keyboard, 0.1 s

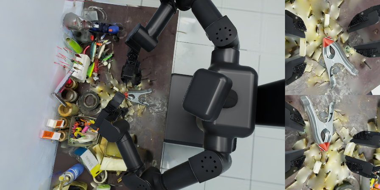R -86 1109 195, -12 85 -51, -98 -1 21, 42. L -145 1102 59, 19 94 28, 84 0 -55, 43. Camera 1164, -2 99 11, 100 2 0

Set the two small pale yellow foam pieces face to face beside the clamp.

R> d8 s1 q3 x10 L> a3 f1 w11 x6
